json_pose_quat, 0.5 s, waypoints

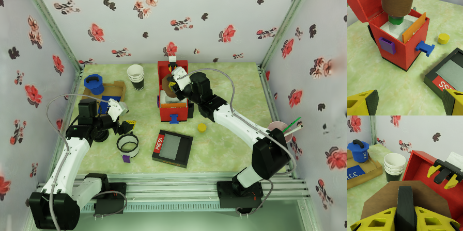R 402 -16 285, 73 61 -32, 68 -72 18, 14. L 268 171 223, 49 -72 -48, -83 -56 1, 64. Camera -158 -15 985, 49 0 -87, -1 -100 -1
{"right": {"position": [0.402, -0.016, 0.285], "rotation": [0.146, -0.735, -0.347, -0.563], "gripper": 0.014}, "left": {"position": [0.268, 0.171, 0.223], "rotation": [0.240, 0.763, -0.401, 0.448], "gripper": 0.064}}

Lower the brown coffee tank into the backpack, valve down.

{"right": {"position": [0.416, -0.014, 0.261], "rotation": [0.200, -0.794, -0.339, -0.463], "gripper": 0.000}}
